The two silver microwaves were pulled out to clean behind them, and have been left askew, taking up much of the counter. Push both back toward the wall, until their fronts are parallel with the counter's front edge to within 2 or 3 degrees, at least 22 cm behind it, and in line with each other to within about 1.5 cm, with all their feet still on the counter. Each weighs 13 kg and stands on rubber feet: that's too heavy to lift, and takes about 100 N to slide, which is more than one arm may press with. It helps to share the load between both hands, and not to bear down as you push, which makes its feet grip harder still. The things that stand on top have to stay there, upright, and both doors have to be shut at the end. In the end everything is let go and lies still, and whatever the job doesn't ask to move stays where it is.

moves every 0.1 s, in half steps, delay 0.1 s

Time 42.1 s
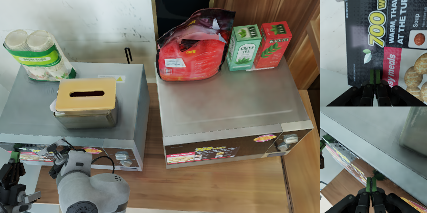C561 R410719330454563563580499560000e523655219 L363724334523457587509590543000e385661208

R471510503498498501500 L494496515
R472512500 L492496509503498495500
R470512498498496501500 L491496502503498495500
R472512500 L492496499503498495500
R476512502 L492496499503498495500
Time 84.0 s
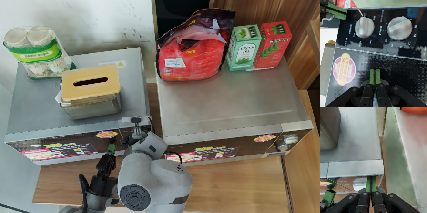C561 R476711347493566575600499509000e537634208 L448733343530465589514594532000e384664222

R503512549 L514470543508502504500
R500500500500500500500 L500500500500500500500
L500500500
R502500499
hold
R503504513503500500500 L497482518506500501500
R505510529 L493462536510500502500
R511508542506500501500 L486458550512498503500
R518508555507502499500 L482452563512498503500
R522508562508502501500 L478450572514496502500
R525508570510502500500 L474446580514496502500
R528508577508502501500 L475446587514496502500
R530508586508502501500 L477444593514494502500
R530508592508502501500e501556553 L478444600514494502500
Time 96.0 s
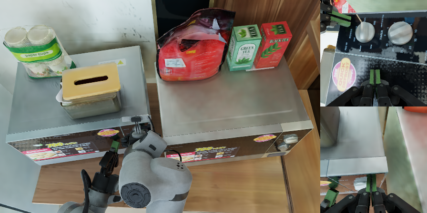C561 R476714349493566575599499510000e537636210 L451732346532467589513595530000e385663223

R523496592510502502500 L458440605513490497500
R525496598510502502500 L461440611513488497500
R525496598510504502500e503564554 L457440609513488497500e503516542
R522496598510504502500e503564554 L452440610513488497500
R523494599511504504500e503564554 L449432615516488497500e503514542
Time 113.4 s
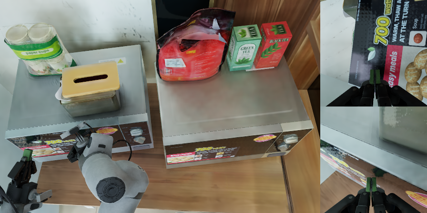C561 R421720343450561562579503562000e529661224 L374724336525456586510590543000e385659209

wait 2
R519498523501504494500 L500498528493494498500
R537496547501506489500 L497496557491490495500
R546494561504508489500 L500492574491490495500
R551490570505510491500 L507492579493494498500
R554488577508512494500 L511492584494496499500
R560486588509514495500 L512492595493498501500
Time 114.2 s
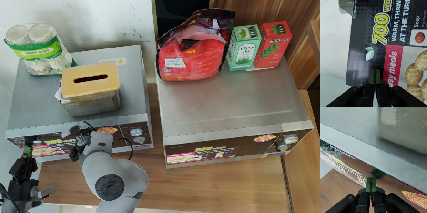C561 R423720344452563561579500562000e529661224 L374724338522458588509591541000e386658209

R557486590509514495500 L511492604493500501500
R555486594509514495500 L509492611493500501500
R552486597509514495500 L506492616493500501500
R549486599510516497500 L505492622493500501500
R548488602510516497500e485564520 L503492626493502501500
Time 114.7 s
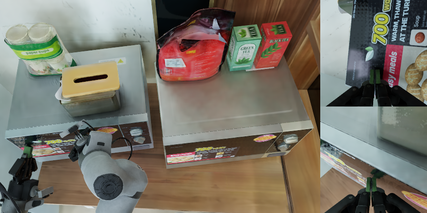C561 R423720344453564561579499562000e529661224 L374724338522458588509591541000e386658209

R544486603510514497500e482570519 L503492631493502501500
R543484611512516498500e478578520 L502492637493502501500
R538482615512516498500e473584521 L500492641493502501500
R528486611510514500500e468590521 L501492645494502499500
R524484614511516501500e465594520 L504492646494502499500
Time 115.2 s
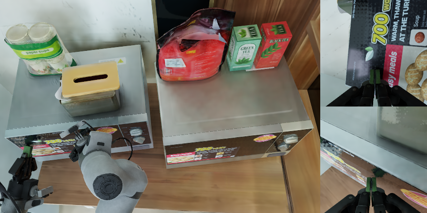C561 R423720344454565561579498562000e529661224 L373724339522458588509591541000e386658209

R522486608511514501500 L507492643494502499500e492524583
R525482618512516503500e465600523 L507492643494502499500
R519480620514516504500e462604523 L508492642494502499500
R517486607512514503500 L512494639494504499500
R520482615514514504500e465600523 L513492641494504499500e492526583
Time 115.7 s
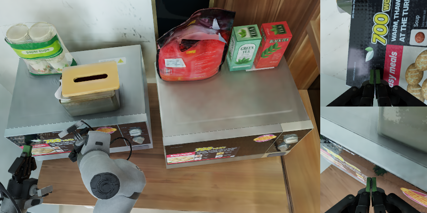C561 R423721343455566560579497562000e529660224 L373724340522459589508591540000e386658210

R514478617515514506500e462606523 L508492642e491526584
R508484606513512507500e463604522 L508490642e490528587
R503482613513514507500e456614522 L508490642498504497500e490532587
R503488606513512507500e456612522 L506492639498504497500
R500500500500500500500 L500500500500500500500
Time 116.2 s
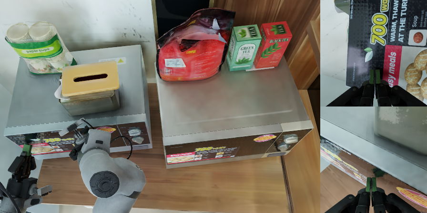C561 R424720345457566561579496561000e528661224 L372724341521461590507592539000e386657209

R500500500 L500500500
R506502498 L502500496
R507502499 L504500499
R504500499
hold
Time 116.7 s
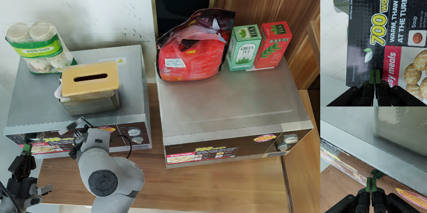C561 R424720345457567561580496560000e528661224 L372724341521461590507592538000e386657209

hold
hold
hold
hold
hold
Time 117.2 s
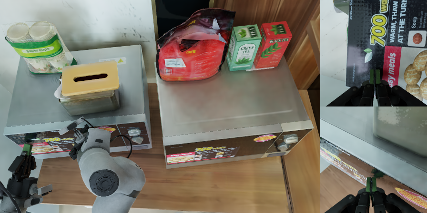C561 R424720345456566561579496561000e529661224 L372724341521461590507592538000e386657209

hold
hold
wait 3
R512496524503504507500 L497500528502502496500
R522492547507504512500 L497498554503504495500
R532492559510506512500 L502496573503504495500
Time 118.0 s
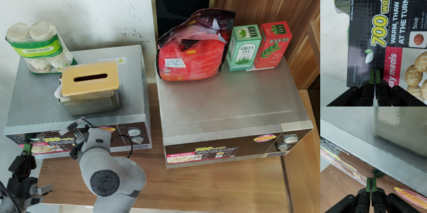C561 R424720345456566561579496561000e529661224 L373723341522461589507592539000e386657209

R542490572510510510500 L504496589501504494500
R551490582511512507500 L509496598499504496500
R560488591511514504500 L513494610498506497500
R559488593512514503500 L513494618496506498500
R557488597512514503500 L510494625496506498500
R554488600512514503500 L508494632496506498500
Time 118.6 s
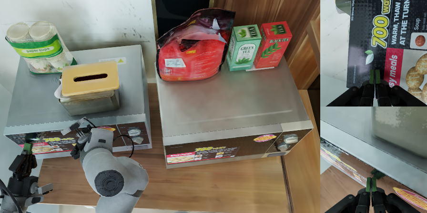C561 R424720345454565561578498562000e530661225 L373723342522459589507591540000e386658210

R554488603512516503500e487562518 L509494633496506498500
R547486603512514503500 L509494639496506498500
R549486606512516503500e484568518 L509494639496506498500e489534583
R545484607512516503500e479572519 L505496644496506498500
R546480612514516502500e477574519 L507496646495506497500e489536586
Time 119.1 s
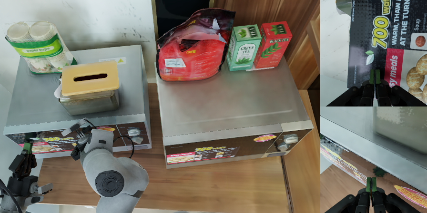C561 R424721345454565560578498562000e530662225 L373723342522459588507591541000e386659210

R545478610515516503500e477572519 L504496643495506497500e489536586
R542480610514516502500e475572517 L502498660493504498500e488536594
R540476611515516503500e474572516 L504496666493506498500e489536598
R531482603514514502500 L506500639493504495500
R500500500500500500500 L500500500500500500500
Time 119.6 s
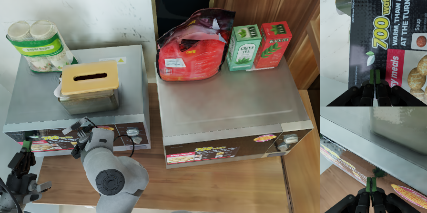C561 R424721346454565561579498562000e530663225 L372722344524459588506591541000e385659211

R500500500 L500500500
R508496494 L503500498
R509494498 L506500508
R507494497e506488498 L505500506
R506494498 L502502506
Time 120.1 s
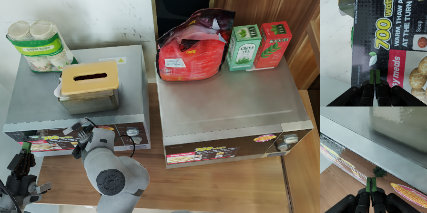C561 R425722346454565561579498562000e530663225 L373722342524458587507591542000e385659210

R505494496 L502502506
R503494495 L502502506
R493490501502500503500 L491506515496498495500
R482486507502502506500 L479510522495494491500
R482490512502502506500 L477510526495494491500
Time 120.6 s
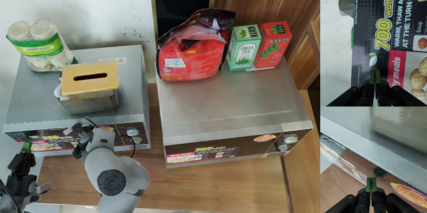C561 R425721346453564561578498562000e531663225 L373722342524458587507591542000e385659210

R483492517 L477510529495496491500
R501492533504506505500 L488508546495498494500
R519492549505508503500 L494508563493500495500
R530494560507510502500 L500506577492500496500
R542494572508512501500 L509504595492500496500
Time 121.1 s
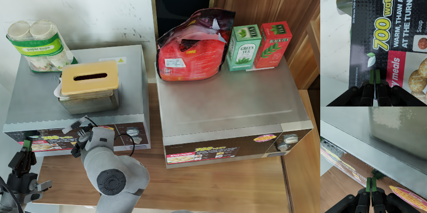C561 R424719346453563561578498562000e530663225 L373722344523458588507591541000e385659211

R552492581510514500500 L514504607490502498500
R561490589510516500500 L520504617490502498500
R559490593510516500500 L519504626490502498500
R556490599512516498500 L517504633490502498500
R550490601512516498500 L514504640490502498500
R547490603512516498500e476568514 L513504644490504498500
R543490602512516498500e471570515 L513504644490504498500
R546490602512516498500e476568514 L517502640490504498500e494526582
R543488602512516498500e473570514 L516502641490504498500e494526582
R545486607512518498500e471572515 L514504640490504498500
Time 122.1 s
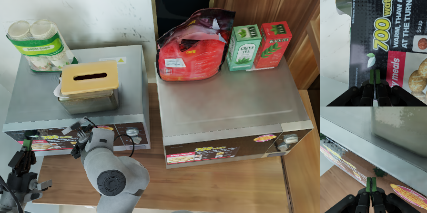C561 R424720346453563561578498563000e530663225 L372722344523458588507591541000e385659212

R543484611513518500500e468576515 L514504640490504498500
R537490604512516498500e466578515 L515504644489504496500
R534486606512518498500e463582514 L518504641489504496500
R533490602510516500500e464578513 L520502640489504496500e494526582
R534488606510518500500e463580514 L520504640489504496500
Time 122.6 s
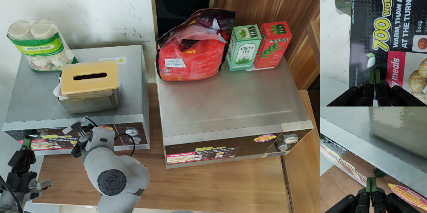C561 R425719347453563562578498562000e530663225 L372722345523459588507591541000e385659212

R531490606510518500500e460584514 L522504639491504495500
R530486611510520500500e457586514 L522504639491504495500
R523492602510516500500 L521504642492504496500
R527492601511514501500 L522504639492506496500
R535490605511516501500e462588513 L521504642492506496500e495532583
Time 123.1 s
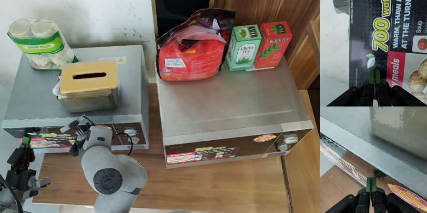C561 R423719348454563562579497561000e529664226 L371722347523459588506591540000e385660213

R531492603511514501500e459588513 L520504640492506496500
R531492603510514500500e458592511 L520504643492506496500e493534585
R532490607510516500500e456594512 L517504643492506496500
R531492606510516500500e456594512 L517504653489506496500e494536592
R530488611510516500500e453598512 L518504654491506495500e493536593
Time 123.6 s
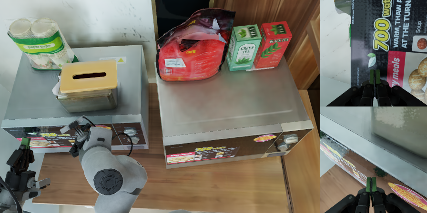C561 R423719348454563562579497561000e529664226 L370722347523459588506591540000e385660213

R524496601510514500500e449598510 L514502642492506493500e493538585
R530492611510516500500e449602510 L513504641492506493500
R530490614510518500500e448606511 L516504641493506495500
R520498602510514500500e445604508 L516504638493504495500
R521496606510516500500e443606509 L519504636493504495500
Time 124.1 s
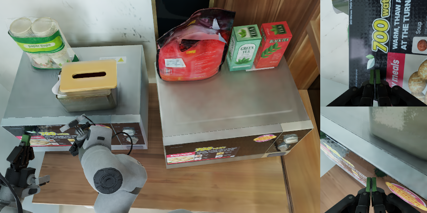C561 R423718348454563562579497561000e529665226 L370722349524460588506591540000e385660215

R499504582507512499500e443598505 L508506612493502495500
R485504571504510502500e440594505 L500506590495502494500
R482508563504508502500e441592503 L499506585495502494500
R472508558502508503500e438590503 L492508570497500493500
R461512541501504502500 L485508558497500493500
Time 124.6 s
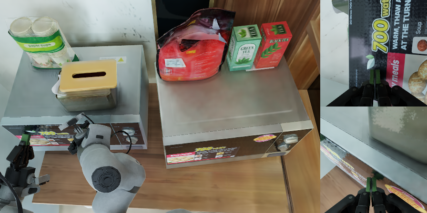C561 R421718349454563563579498561000e528666226 L370722350524460588506591540000e385661215

R472512535502502503500e453570502 L482508548498498491500
R468512533e452570500 L478508540498498491500
R466516527500502503500 L480508539498498491500
R472516522 L478508533498498491500
R481514518 L476508527499496493500
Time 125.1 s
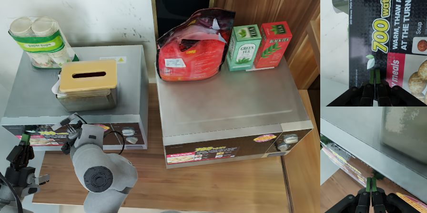C561 R416718349453562562579498561000e523671226 L370722350524459588507591540000e385661215

R486512511498500501500 L475508520499496493500
R488512507 L474508516501496492500
R487512503 L472508510501496492500
R484512500 L472508507501496492500
R486512501 L472508507501496492500
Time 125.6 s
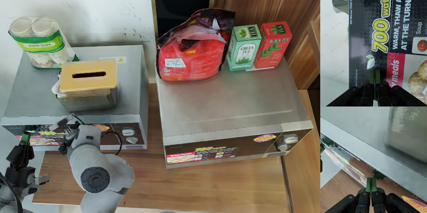C561 R414718349452562562579499561000e522672225 L370722350524459588507591540000e385661215

R488512504 L472508507501496492500
R491512507 L472508507501496492500
R492512509 L475508507501496492500
R500500500500500500500 L500500500500500500500
L500500500
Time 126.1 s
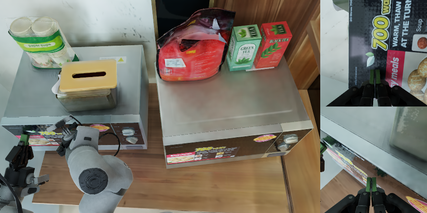C561 R412718348452562562579499562000e521672225 L368722350522459588508591541000e384662215

L504498499
L504498499
L504498499
L506498501
L506498501
L507498499
L507498499
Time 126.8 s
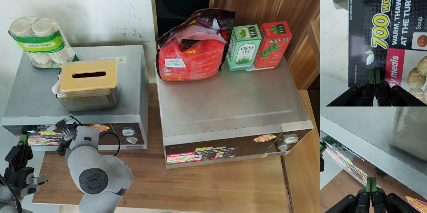C561 R413718348452562562579499562000e521672225 L368723350522458588508591541000e384662215

L507498499
L507498499
L506498501
L506500501
L506500501
